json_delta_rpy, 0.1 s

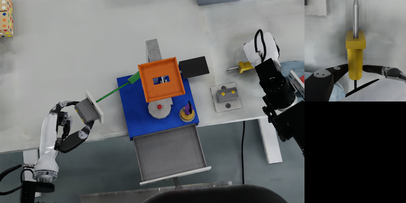R 540 -280 20, 3 -11 -99, 98 22 1, 21, tips -15 123 191, -16 172 200, -26 128 150, -48 134 144, -69 139 137. L 380 186 150, 54 -84 8, 84 54 0, 51, tips 57 120 194, 59 193 202, 60 135 146, 80 139 136, 101 145 128. Camera 95 35 1181, 29 -1 -96, -5 -100 0

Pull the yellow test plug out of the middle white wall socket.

{"right": {"position": {"x": 0.4, "y": 0.3, "z": 0.2}, "grip": 0.02}, "left": {"position": {"x": 1.4, "y": -1.9, "z": 0.2}, "grip": 0.35}}
